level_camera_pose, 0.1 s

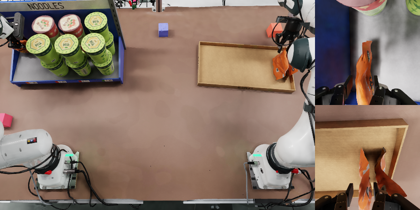R 693 931 661, -5 81 -58, 99 -1 -10, 41. L -725 860 675, -1 99 17, 2 17 -98, 42. Camera 1034, -1 94 35, 100 1 0
R673733415495581442599499490041 L319715419499599517502517402042

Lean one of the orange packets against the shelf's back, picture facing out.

R672733410495582442600499490040 L319708419499598518502518402042
